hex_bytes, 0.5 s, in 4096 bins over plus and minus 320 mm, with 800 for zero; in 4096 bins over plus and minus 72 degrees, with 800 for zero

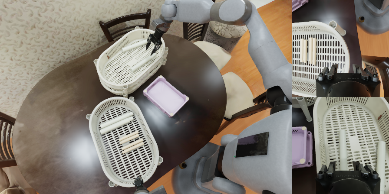R 20 908 751, -38 91 -17, -62 -10 78, 46. L -20 912 -8, -4 96 27, 41 26 -87, 43. Camera 1107, 0 90 43, 100 0 0

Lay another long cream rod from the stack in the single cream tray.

8018059348138057DA8D180080080080080080094E
